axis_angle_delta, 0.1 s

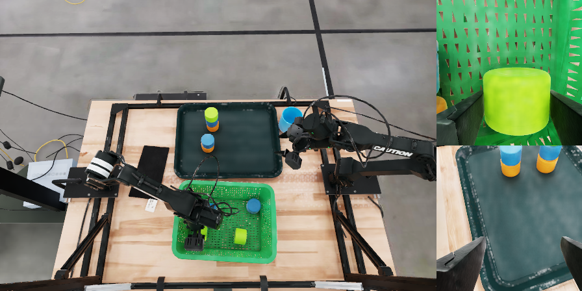R 85 -209 191, 23 68 -69, 95 -32 -1, 62. L -190 80 39, -27 -12 -96, -96 8 26, 51. Camera -301 4 1036, 42 1 -91, -1 -100 -1

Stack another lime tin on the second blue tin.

right position: 0.0 0.0 0.0; gripper: 6.2
left position: 0.4 -0.1 1.6; rotation: -0.86 0.35 -0.38 0.3; gripper: 3.8
